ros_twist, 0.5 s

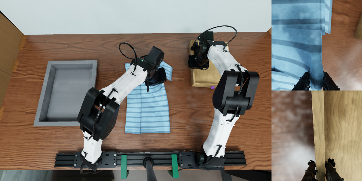R 494 -273 34, 19 -1 -98, -7 -100 0, 8. L 373 -76 98, 10 -49 -87, 8 -86 50, 11. Camera 64 35 799, 35 3 -94, 1 -100 -3

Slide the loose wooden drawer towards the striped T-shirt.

right_twist: {linear: {x: -0.010, y: 0.011, z: 0.047}, angular: {x: 0.00, y: 0.02, z: -0.03}}
right_gripper: {position: 0.000}
left_twist: {linear: {x: 0.001, y: 0.102, z: 0.056}, angular: {x: -0.44, y: -0.01, z: 0.02}}
left_gripper: {position: 0.000}
